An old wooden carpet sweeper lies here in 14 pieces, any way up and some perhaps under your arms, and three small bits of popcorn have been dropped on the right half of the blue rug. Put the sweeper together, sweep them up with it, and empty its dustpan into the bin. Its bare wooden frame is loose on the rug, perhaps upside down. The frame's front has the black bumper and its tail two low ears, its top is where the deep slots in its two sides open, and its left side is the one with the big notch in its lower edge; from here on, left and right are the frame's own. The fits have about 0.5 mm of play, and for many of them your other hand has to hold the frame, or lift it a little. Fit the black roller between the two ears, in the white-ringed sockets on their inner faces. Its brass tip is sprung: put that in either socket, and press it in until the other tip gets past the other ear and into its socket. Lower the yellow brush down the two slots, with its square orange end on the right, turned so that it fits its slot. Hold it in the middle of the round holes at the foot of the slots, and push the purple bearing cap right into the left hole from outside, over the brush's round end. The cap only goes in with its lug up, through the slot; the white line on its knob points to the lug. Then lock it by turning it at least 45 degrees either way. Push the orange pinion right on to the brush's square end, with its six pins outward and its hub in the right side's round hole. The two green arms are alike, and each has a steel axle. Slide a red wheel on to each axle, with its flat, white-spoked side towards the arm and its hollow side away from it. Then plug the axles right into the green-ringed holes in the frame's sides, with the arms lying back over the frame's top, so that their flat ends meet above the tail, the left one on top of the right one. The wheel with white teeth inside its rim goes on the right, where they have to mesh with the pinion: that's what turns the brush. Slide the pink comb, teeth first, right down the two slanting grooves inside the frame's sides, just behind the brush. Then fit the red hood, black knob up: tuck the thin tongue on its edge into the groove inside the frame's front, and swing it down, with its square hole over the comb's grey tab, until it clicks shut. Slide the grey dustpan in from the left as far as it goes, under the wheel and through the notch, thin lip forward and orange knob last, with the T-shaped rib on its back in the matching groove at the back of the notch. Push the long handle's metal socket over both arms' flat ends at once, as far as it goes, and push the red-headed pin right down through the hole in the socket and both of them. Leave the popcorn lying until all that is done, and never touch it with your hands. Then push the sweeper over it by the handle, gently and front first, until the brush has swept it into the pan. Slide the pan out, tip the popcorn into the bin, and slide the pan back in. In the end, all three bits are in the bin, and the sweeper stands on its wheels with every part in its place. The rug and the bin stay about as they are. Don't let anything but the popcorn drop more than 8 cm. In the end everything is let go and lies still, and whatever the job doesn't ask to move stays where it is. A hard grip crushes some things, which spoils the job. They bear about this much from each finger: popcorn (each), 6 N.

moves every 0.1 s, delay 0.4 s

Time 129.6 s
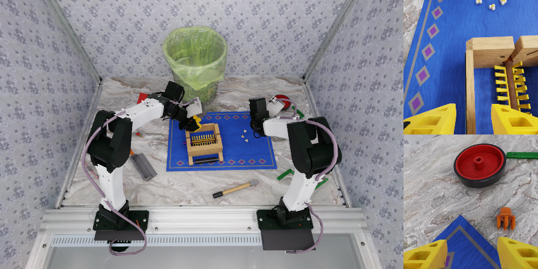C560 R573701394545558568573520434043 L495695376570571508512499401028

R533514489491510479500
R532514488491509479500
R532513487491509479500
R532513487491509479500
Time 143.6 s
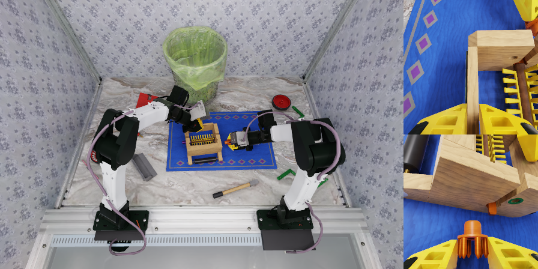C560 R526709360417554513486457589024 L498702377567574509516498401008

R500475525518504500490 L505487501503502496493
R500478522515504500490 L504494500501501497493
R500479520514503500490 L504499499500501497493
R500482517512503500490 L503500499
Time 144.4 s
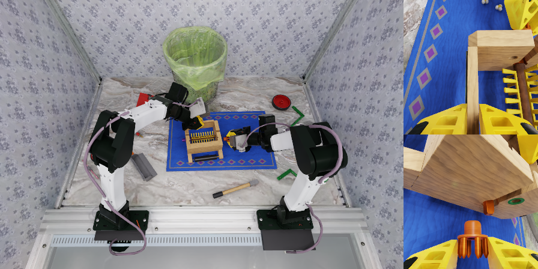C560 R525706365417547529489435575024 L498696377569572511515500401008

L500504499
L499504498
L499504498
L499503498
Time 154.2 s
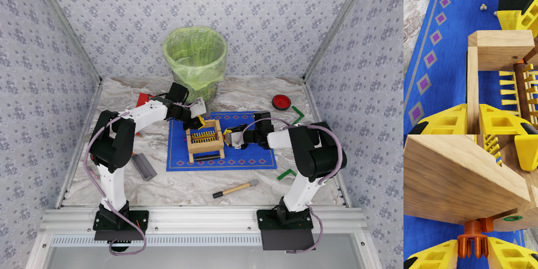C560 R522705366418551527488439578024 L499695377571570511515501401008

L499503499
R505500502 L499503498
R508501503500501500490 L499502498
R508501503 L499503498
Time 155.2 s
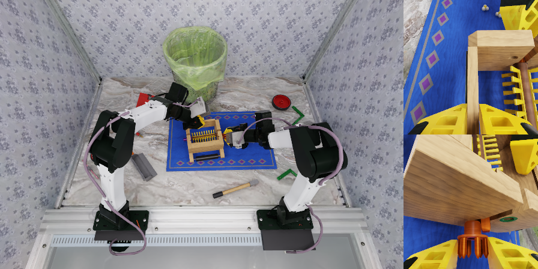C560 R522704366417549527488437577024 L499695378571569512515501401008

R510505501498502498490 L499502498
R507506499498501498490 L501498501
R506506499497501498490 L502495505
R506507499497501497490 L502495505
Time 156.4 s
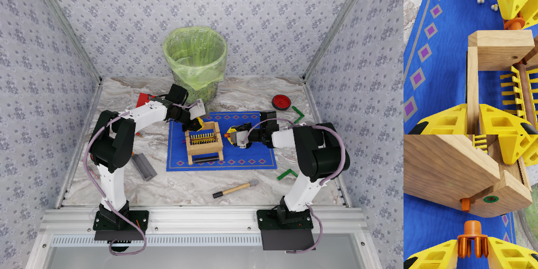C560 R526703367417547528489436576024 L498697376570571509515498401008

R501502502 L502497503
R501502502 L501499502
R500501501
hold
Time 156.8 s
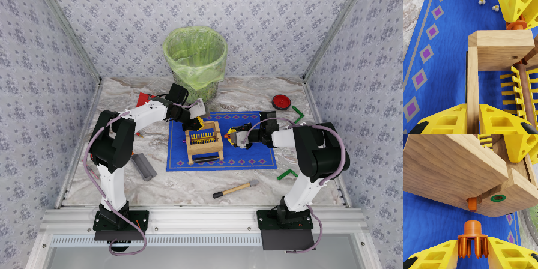C560 R526704366417549527488438577024 L498696376570571510515499401008

hold
hold
hold
hold
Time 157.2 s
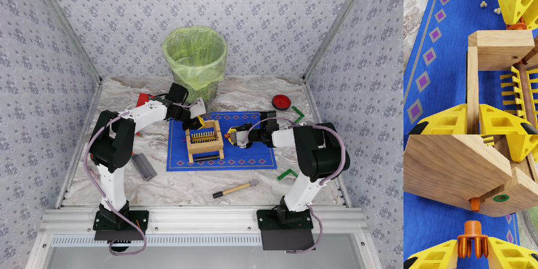C560 R527704367418549528488437577024 L499696377570570511515500401008

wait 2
R496502498492500499490 L496503501
R493503496484500499490 L492505502499501500493
R492503495477500498490 L490507502
R493506491471501498490 L490510500498503500493
R492509486467501497490 L489512499497503500493
R491511482465502497490 L489514498496503500493
R491511480464502497490 L490517495495504500493
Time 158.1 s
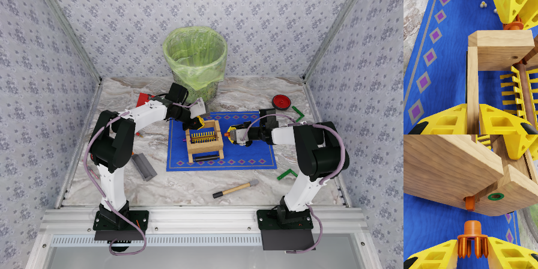C560 R526703369418551526488441580024 L499696377570570511514502401008

R492510480463502497490 L490518493493504499493
R493509480464502497490 L491518492493504499493
R493508479465502497490 L492517491492504499493
R493508477467501497490 L494516490492503499493
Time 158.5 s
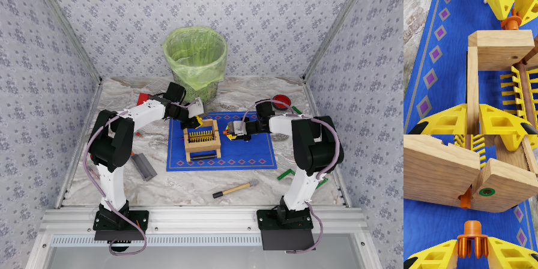C560 R525703370419558514488461591024 L496696379570570512512505401008

R492508478468501498490 L495516489492502499493
R492508479470501498490 L495516489492502499493
R492508479472501499490 L496517489491501499493
R492507479474501499490 L496516489491501499493
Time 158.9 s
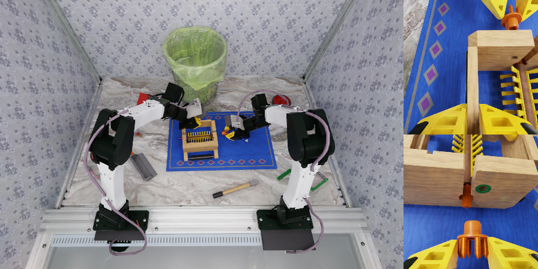C560 R524705370422562500490487599024 L495698379570570511510506401008

R491506480475501500490 L495516490491501499493
R491505481475501500490 L495515490492501499493
R490504482475501501490 L495514490492501499493
R491501482479501501490 L495513490492501499493
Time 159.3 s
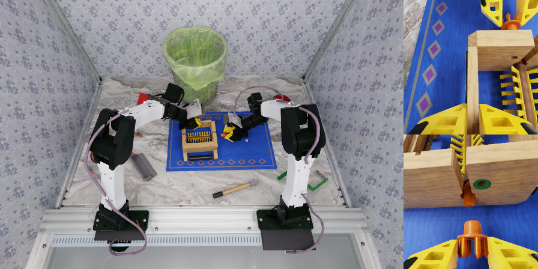C560 R523708369424563488491508599024 L495699379570570511509506401008

R492498481483501502490 L495513490492501500493
R492495482487501503490 L496511491494500500493
R492494485490501503490 L497508492495500501493
R491495486491501503490 L498506493497500501493
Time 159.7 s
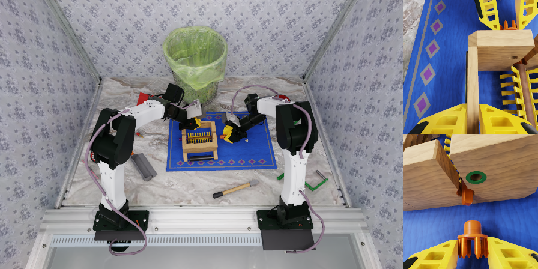C560 R522712369425563479492524597024 L495700379571570509508505400008

R491495487491501503490 L498505496
R493496488492500503490 L498504497
R496498491494500502490 L498503499
R499500495496500501490 L499502499
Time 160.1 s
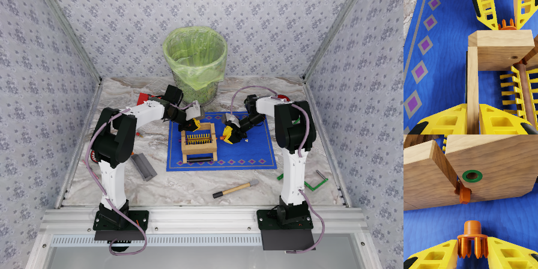C560 R522712367425562476493529595024 L494702378572569506508501400008

R500501497 L499502500
R500502499 L499501500
L499502500
L499502500
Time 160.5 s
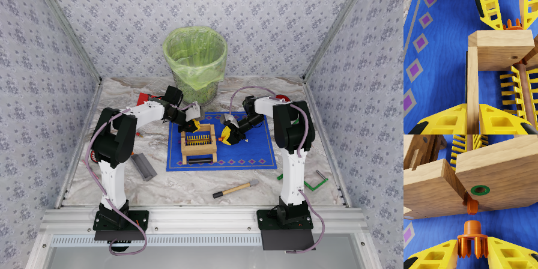C560 R520710365424558472492535593024 L494702377572570505508499400008

L499502500
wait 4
R499500501
R498499502
R497499502
R497498503
R497498504501501499490
R497498504
R498499504
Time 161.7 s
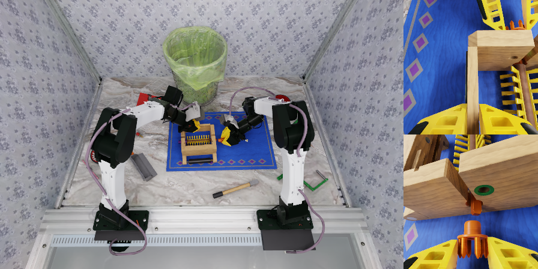C560 R520711364424558471492537593024 L494702377572569505508499400008

R499499504
R500499505
R500499505
R500498505
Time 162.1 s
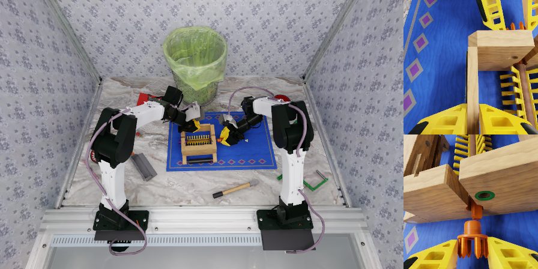C560 R519710364424558470492538592024 L494702377572569505508499400008

R500499505
R500499505
R500499504
R500498503
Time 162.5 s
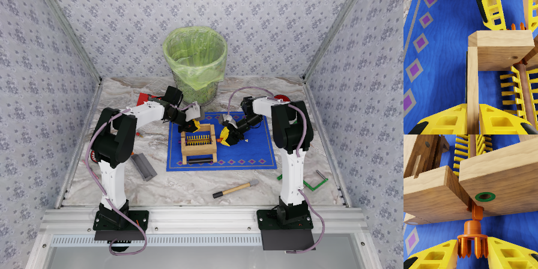C560 R519710364424558470493538592024 L494702377572569505508499400008

R500498502
R501498502
R501498501
hold
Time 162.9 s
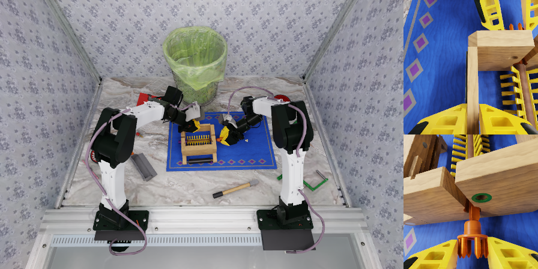C560 R518711364424558471493537593024 L494702377572569505508499400008

hold
hold
R500499500
R499499500
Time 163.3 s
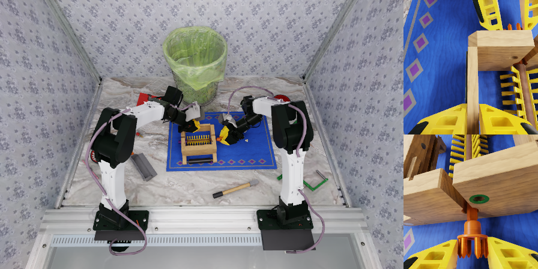C560 R518710365424558471493536593024 L494702377572569505508499400008

R498498499
R497498499
R496498499
R495498499
R495498499
R495498499
R496497500
R496498500
R496497500
R497497500
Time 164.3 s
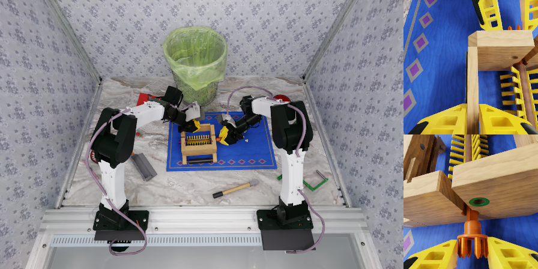C560 R518711365424559471493537593024 L494702377572569505508499400008

R497498500
R497497500
R497498500
R499498500
R502498500
R502499500
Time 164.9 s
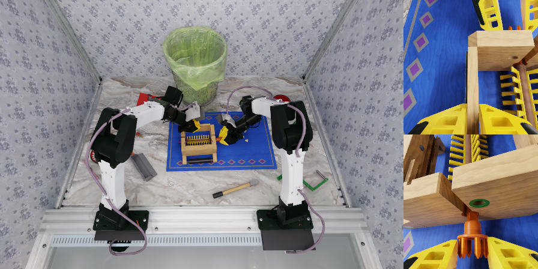C560 R517711365424559471493537593024 L494702377572570505508499400008

R502499499
R502500499
R502501499
R501501498
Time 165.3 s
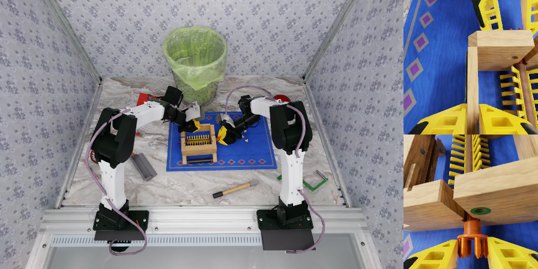C560 R516710365424559471492535593024 L494702377572570505508499400008

R501501498
R500501498
R501501498
R499501497
R499501497
R497500497
R497500499
R496499500
R495500500
R494500500
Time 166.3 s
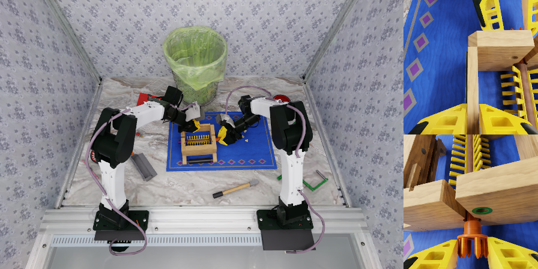C560 R516710364424559471493536593024 L494702377572570505508499400008

R493499500
R493499499
R493499499
R493499500
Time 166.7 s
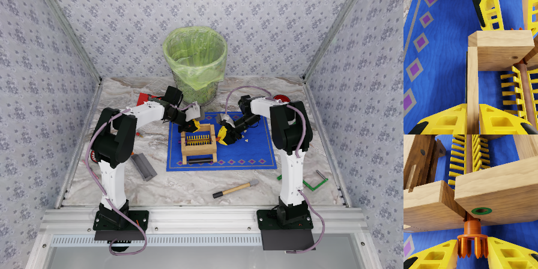C560 R516710365424559472493537593024 L494702377572570505508499400008

R493500500
R494500500
R495500500
R496500500
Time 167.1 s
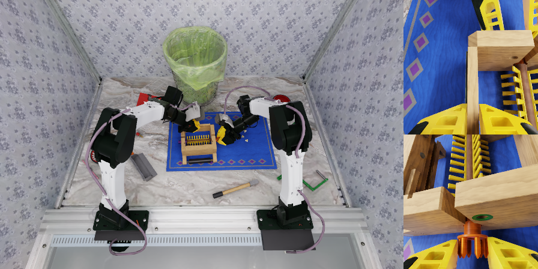C560 R515710364424559471493537593024 L494702377572570505508499400008

R496500500
R497500500
R497499500
hold
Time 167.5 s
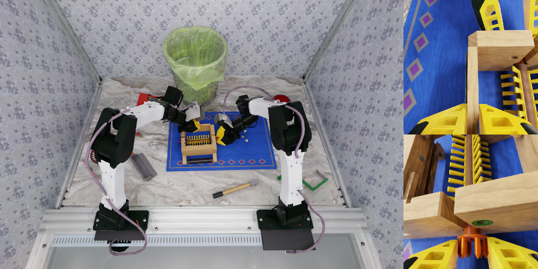C560 R514710364424559471494537593024 L494702377572570505508499400008

hold
hold
hold
hold
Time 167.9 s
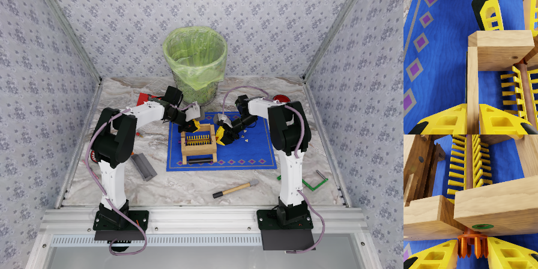C560 R513710364425559472493536593024 L494702377572570505508499400008

hold
R498499500
R497499500
R496499500
R496498500
R496498500
R496498500
R496498500
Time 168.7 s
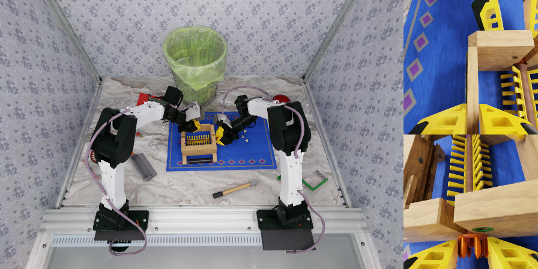C560 R513710364425559472493536593024 L494702377572570505508499400008

R496498500
R496498500
R496498500
R496498500
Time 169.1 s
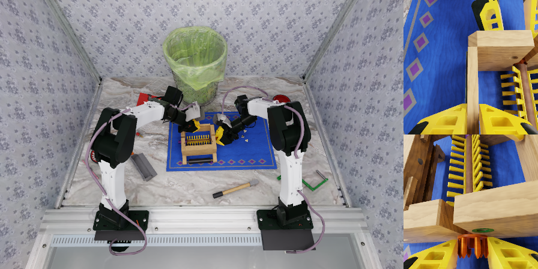C560 R513710364425559472494537593024 L494702377572570505508499400008

R496498500
R496498500
R497498500
R497498500
R497498500
R497498500
R497498500
R497498500
R498498500
R498498500
R498498500
R498498500
R498498500
R498498500
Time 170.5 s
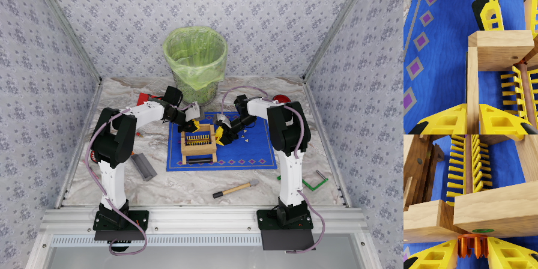C560 R512710364425560472494536593024 L494702377572570505508499400008

R498498500
R498498500
R498498500
R499498500500500501514 L500499501500500500524
R498498500500500501512 L500500501500500500524
R499498500500500501510 L501498501500500500518
R507502502 L505492503
R512504504499502497500 L506491504501501496500
R511504503499502497500 L505491504501501496500
R516500505499502496500 L500487504501501496500
R522495507499503496500 L496483503501501496500
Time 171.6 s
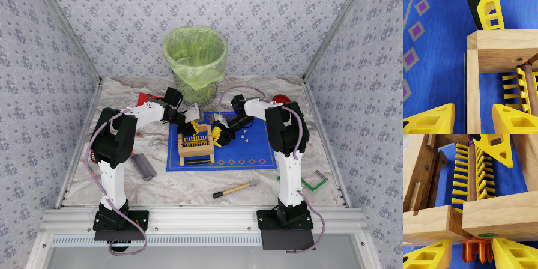C560 R509709363423557471490535593035 L492705376569572505509498400030

R528485508499503496500 L485473501501501497500
R530476508500501496500 L474464499
R532478500499505494500 L468454498502500497500
R533486490497510492500 L465447497503501498500
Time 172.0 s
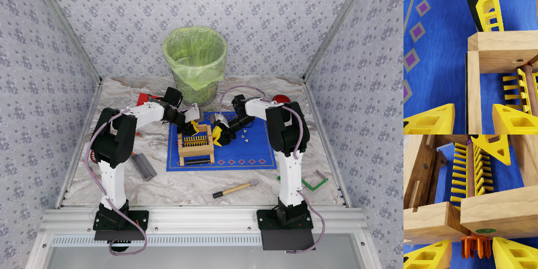C560 R510708364423557471492536593035 L492704376569572505509499400030

R527497485495509492500 L476453495503502497500
R526508483494512491500 L475463490502502500500
R525515488494515490500 L470473483500502504500
R527517487494516489500 L466476482500501505500
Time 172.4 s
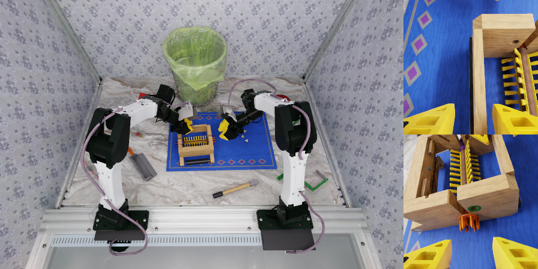C560 R518701368421557477498535594035 L484700377568573505511497401030

R531513491496519488500 L462479483501500507500
R533511492497522488500 L460483484501499509500
R537513489496525487500 L458489482500499511500
R538513489495527487500 L457493480499499511500
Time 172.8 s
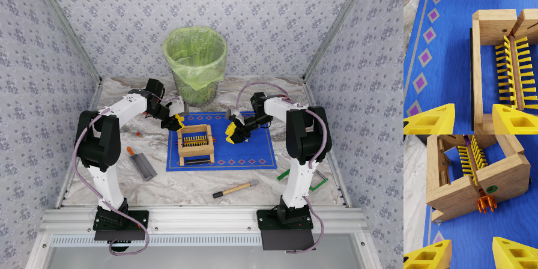C560 R524698361421558483510541591035 L475693375567574505510497401030

R538514491495527486500 L456495478499499512500
R538514491494528486500 L455496477498499512500
R539515490494528486500 L456496477498500512500
R540515489494528486500 L456496477498500512500
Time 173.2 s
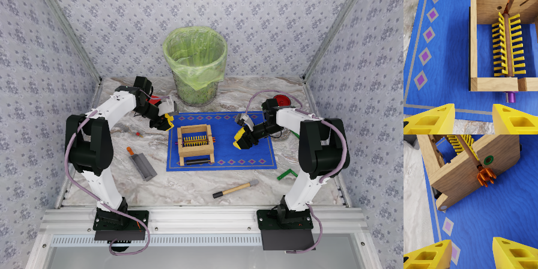C560 R533698355422563496531543585035 L464690373561579506512499401030

R541515489494528486500 L456498475498500512500
R542515488493529486500 L456498475498500513500
R542514487493529486500 L456497475498500513500
R542514486492529487500 L456497476498500513500
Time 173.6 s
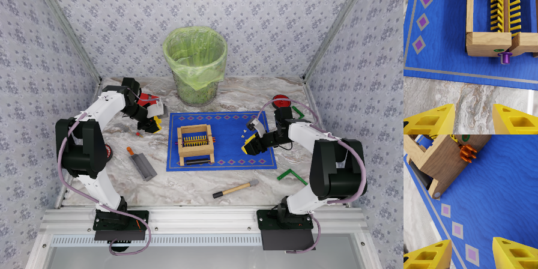C560 R542698350428569512555545571035 L451690370553585506514499401030

R543514485492529487500 L456498475498500512495
R543515483491529487500 L457499474497500512495
R543516479489529487500 L457500474497500512500
R543516477488529487500 L458499474497500513500
